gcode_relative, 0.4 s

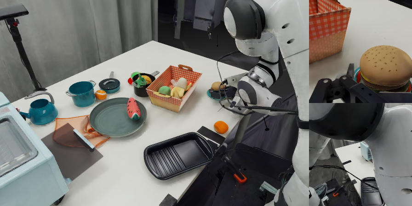R 372 -543 32, 78 -53 -34, -56 -83 0, 88. Camera 182 399 642, 41 -68 -61, -86 -51 0

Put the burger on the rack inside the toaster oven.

G91 G1 X0.0 Y0.0 Z0.0 A0.0 B0.0 C0.0 S84.2
